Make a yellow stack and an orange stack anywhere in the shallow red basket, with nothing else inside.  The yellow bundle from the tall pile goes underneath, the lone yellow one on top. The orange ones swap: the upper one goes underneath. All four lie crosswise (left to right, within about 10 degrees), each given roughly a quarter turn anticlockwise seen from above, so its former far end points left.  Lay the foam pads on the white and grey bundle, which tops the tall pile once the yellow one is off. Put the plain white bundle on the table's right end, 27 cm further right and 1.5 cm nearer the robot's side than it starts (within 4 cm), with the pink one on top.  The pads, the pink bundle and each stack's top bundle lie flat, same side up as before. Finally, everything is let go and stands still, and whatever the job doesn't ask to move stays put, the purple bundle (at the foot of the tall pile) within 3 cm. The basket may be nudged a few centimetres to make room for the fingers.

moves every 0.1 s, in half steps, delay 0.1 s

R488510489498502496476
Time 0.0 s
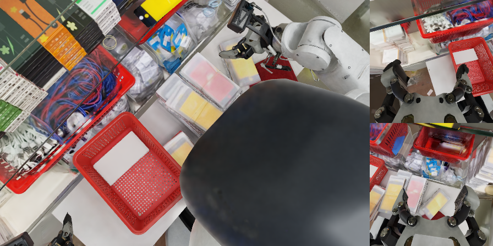C579 R527725354425556535543501590121e630703280 L416720230458556571585498552121e510710153

R477520480495504493476
R461530460492502491485
R453538451492504488500
R446540431492506485500
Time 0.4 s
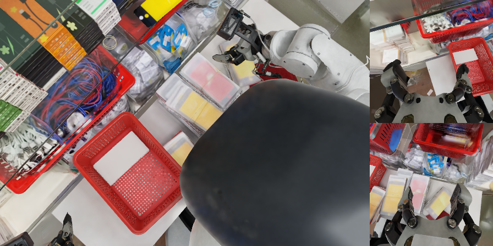C579 R521732348432564536547501588098e627706282 L416720230458556571585498552121e510710153

R445540420490506484500
R449534410488504484500
R456532405488506484500
R464524402489506485500
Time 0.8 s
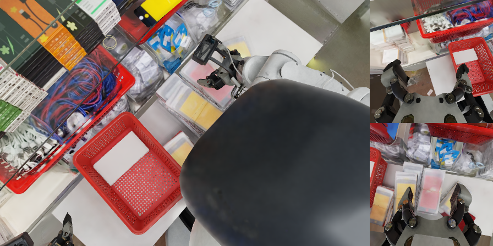C579 R514740334443574535553500585098e621711284 L416720230458556571585498552121e510710153

R469520398488504487500
R477514411489504488500
R485510423491504489500
R489504443492502493500
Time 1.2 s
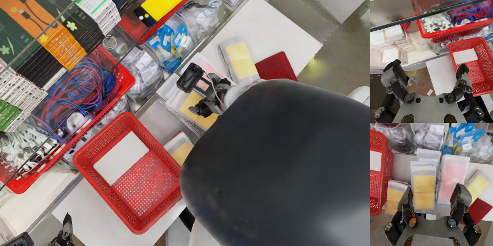C579 R510745316454583532557500582098e613716282 L416720230458556571585498552121e510710153

R493502457495502496500
R497500479
R496498489
hold
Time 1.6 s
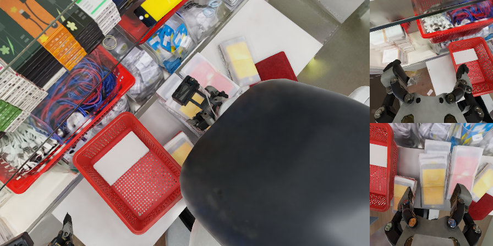C579 R509746309457585531558500581098e609717280 L416720230458556571585498552121e510710153

hold
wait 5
R494522498
R490542496
R495562493
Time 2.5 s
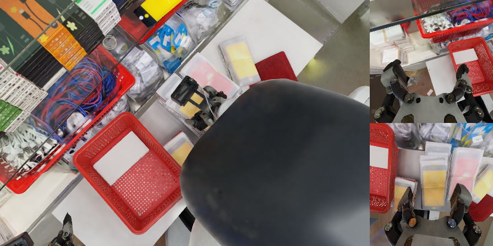C579 R508748309456584531559500581098e609718279 L416720230458556571585498552121e510710153

R501564496
R505542497
R507528498
R503530497
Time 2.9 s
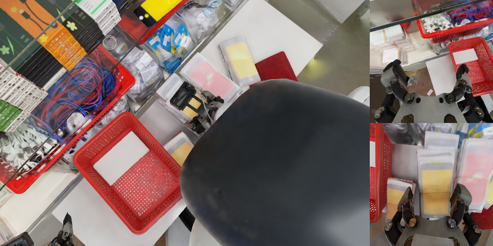C579 R507756309456584531558500581098e611717277 L416720230458556571585498552121e510710153

R504524495497500497460
R503510497498500499460
R501504498498500499460
R503504500498500499460
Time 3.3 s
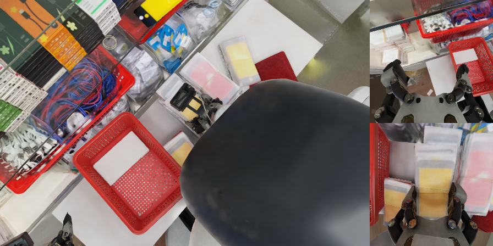C579 R507759308456585531559501581080e611717277 L416720230458556571585498552121e510710153

R503504500500498500460
R503504500500498500460
R503490500
R503474500
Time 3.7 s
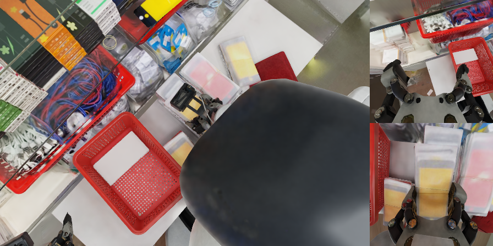C579 R507759308456585530558501581080e611717277 L416720230458556571585498552121e510710153

R499458502
R495446503
R493464502e488506495
R493484502e492504491
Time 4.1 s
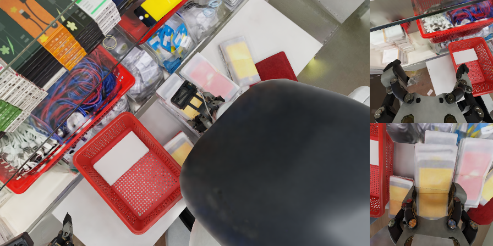C579 R508752308457585530558501581080e610717277 L416720230458556571585498552121e510710153

R499496502
R497496503
R497494503
R497496503
R499496502
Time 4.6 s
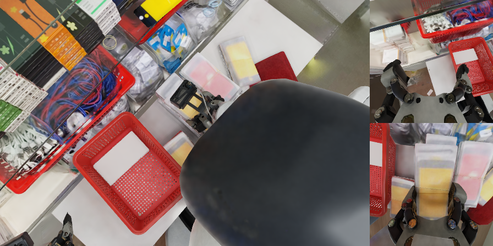C579 R508751308457585530558501581080e609718276 L416720230458556571585498552121e510710153

hold
hold
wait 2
R488500484500488500490
R475500468500476500490
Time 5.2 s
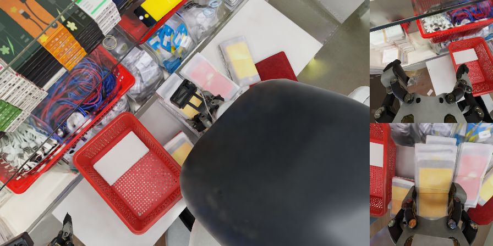C579 R507751308456585529557501582080e609718277 L416720230458556571585498552121e510710153

R469498457500468500490
R467500452501464498490
R464500453501462498490
R464502453500462500490
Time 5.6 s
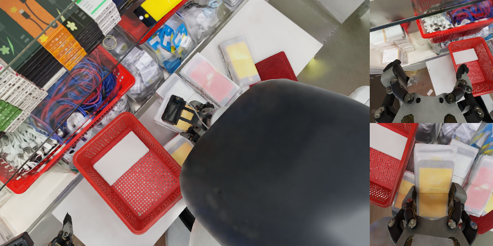C579 R500751297449585516532501595080e606719281 L416720230458556571585498552121e510710153

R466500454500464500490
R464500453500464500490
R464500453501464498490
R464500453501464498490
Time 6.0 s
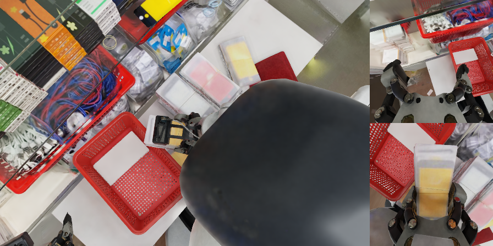C579 R493751287447585502505501600080e601720286 L416720230458556571585498552121e510710153

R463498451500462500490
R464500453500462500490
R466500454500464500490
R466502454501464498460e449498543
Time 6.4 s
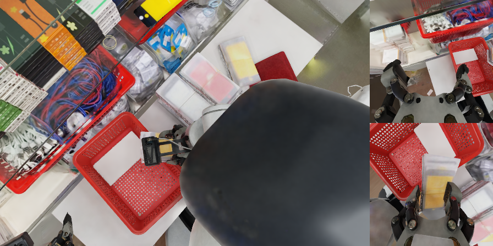C579 R486750278448584489480501598054e593721290 L416720230458556571585498552121e510710153

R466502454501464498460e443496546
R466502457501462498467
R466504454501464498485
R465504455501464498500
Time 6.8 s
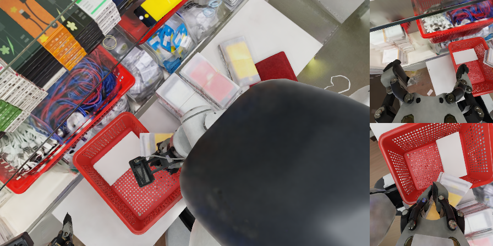C579 R479750266453584473451501587000e581720298 L416720230458556571585498552121e510710153

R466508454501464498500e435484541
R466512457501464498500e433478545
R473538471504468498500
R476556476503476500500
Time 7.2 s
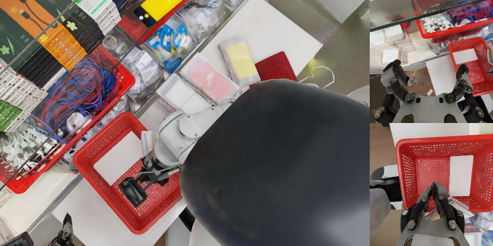C579 R472753257462584462430501572000e570718302 L416720230458556571585498552121e510710153

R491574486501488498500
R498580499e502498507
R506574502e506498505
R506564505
